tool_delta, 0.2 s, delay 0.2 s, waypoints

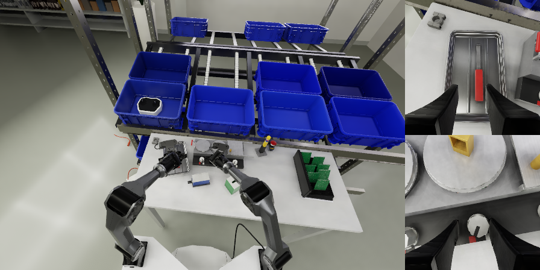R 114 908 517, 8 87 48, 97 4 -24, 39. L -140 834 497, -13 80 58, 98 0 22, 38. Camera 953, 2 79 62, 100 -3 0

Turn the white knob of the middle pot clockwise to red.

R503506499496502497501 L500500500499500501501
